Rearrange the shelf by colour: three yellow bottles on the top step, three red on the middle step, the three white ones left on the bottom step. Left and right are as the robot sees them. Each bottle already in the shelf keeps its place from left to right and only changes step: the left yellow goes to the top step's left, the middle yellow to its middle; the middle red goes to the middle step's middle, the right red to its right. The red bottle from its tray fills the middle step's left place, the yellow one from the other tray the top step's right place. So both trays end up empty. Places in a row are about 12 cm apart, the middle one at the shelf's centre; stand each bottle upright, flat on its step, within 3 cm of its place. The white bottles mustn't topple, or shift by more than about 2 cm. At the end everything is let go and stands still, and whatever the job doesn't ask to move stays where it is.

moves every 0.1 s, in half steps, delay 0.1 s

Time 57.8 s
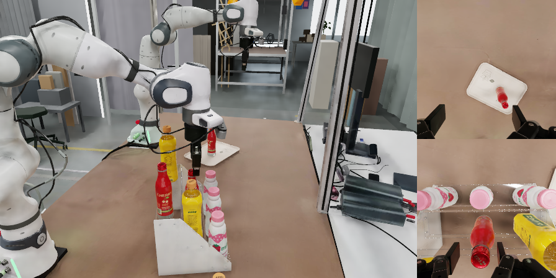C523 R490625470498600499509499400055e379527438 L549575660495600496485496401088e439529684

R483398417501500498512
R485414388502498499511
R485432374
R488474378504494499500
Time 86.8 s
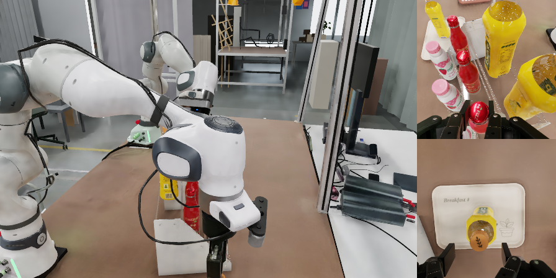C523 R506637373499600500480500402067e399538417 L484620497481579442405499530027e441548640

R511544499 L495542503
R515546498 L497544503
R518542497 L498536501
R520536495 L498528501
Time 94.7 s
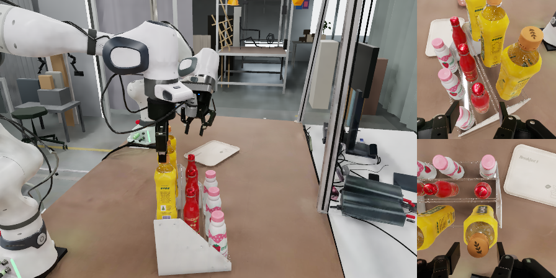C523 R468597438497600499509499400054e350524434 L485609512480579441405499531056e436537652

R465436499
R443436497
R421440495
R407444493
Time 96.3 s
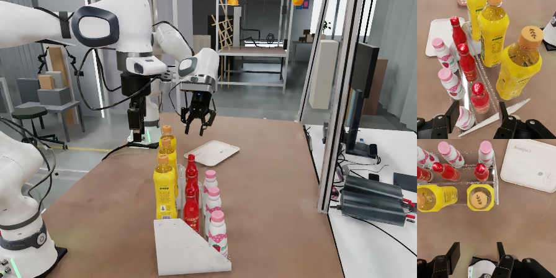C523 R452581437497600498507498400054e336526435 L486609512480579441405499531056e436537652

R505500504
R505500504
R505502504
R505502504
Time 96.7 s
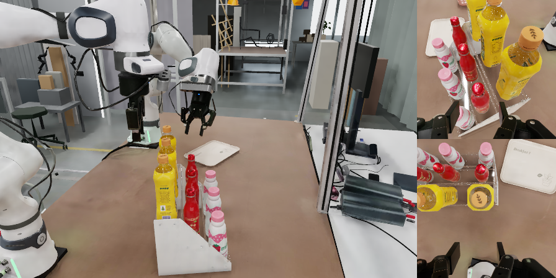C523 R452581437498600498508498400054e335527435 L486609512480579441405499531056e436537652

R505500504
R503500505
R503500505
R503500503
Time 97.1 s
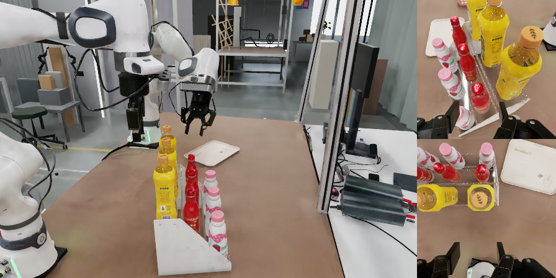C523 R452581437498600498508498400054e335527435 L486609512480579441405499531056e436537652

R504500501
hold
hold
hold
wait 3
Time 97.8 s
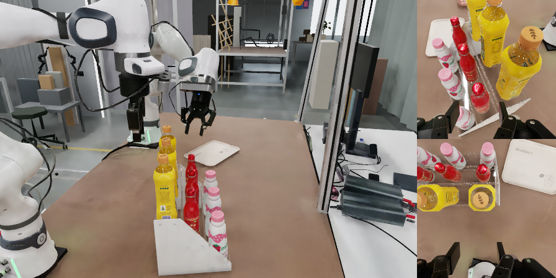C523 R452581438498600499508499400054e335527435 L486609512480579441405499531056e436537652

R502496501
R502496501
hold
hold
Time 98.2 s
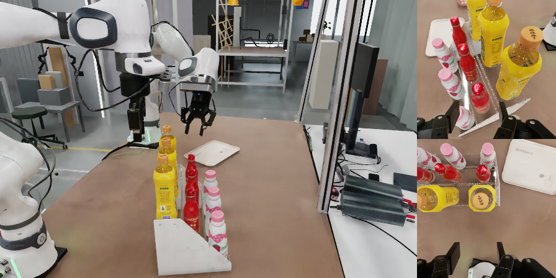C523 R452581438498600499508499400054e335527435 L486609512480579441405499531056e436537652

hold
hold
hold
hold
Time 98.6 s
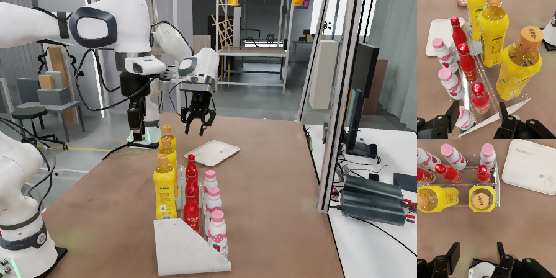C523 R453581438498600499508499400054e336527435 L486609512480579441405499531056e436537652

hold
hold
hold
hold
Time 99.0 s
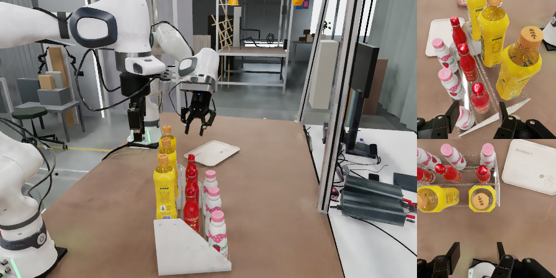C523 R453581438498600499508499400054e336527435 L486609512480579441405499531056e436537652

hold
hold
hold
hold
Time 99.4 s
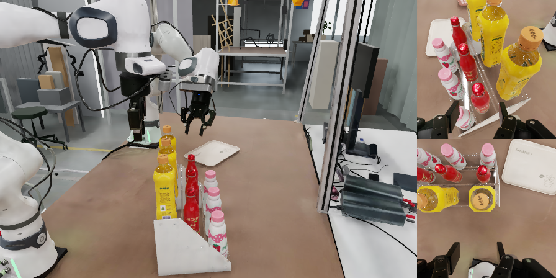C523 R453581438498600499508499400054e336527435 L486609512480579441405499531056e436537652

done
